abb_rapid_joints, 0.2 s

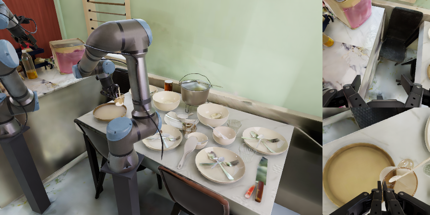R joints -34 -100 -115 -58 78 5, 430 -91 109, 17 -14 -98, 76 -61 22, 5. L joints -45 -55 -111 -85 72 39, 376 449 418, 47 -1 -88, 2 -100 2, 88. Camera -670 -816 769, 82 28 -50, 33 -94 0
T_ROB_R: MoveAbsJ [-34.4,-99.7,-114.9,-57.7,78.4,4.9], vmax, fine, tool0;
T_ROB_R: g_MoveTo 5.3;
T_ROB_L: MoveAbsJ [-45.3,-54.5,-110.9,-84.7,72.0,39.5], vmax, fine, tool0;
T_ROB_L: g_MoveTo 87.6;

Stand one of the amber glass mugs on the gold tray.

T_ROB_R: MoveAbsJ [-29.2,-102.4,-111.7,-57.9,77.9,2.1], vmax, fine, tool0;
T_ROB_R: g_MoveTo 0.0;
